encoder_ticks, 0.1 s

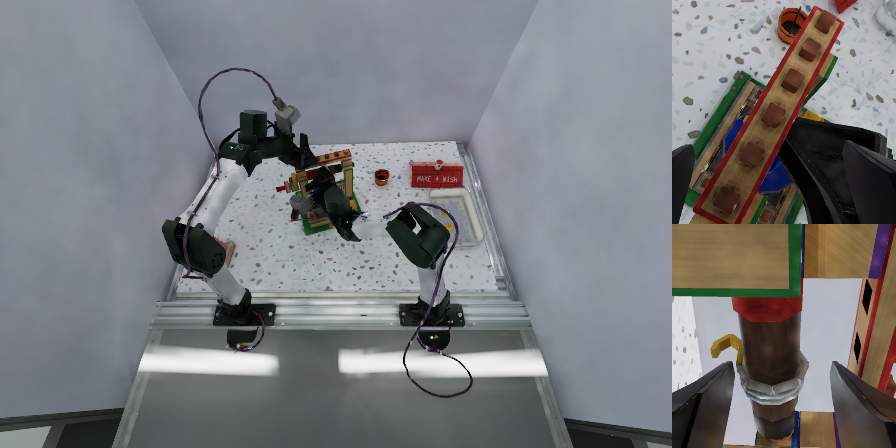R joints 50 110 62 45 20 -89, 417 44 205, 87 49 -5, 5 1 100, 55. L joints -18 96 99 -34 29 4, 419 86 307, 57 -70 -43, -70 -69 19, 85. Camera -208 -47 932, 51 5 -86, 1 -100 -5
2615,3299,2748,2559,2278,1040,55,1841,3143,3175,1664,2380,2090,85

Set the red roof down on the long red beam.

2654,3223,2636,2589,2331,1061,56,1841,3143,3175,1664,2380,2090,86
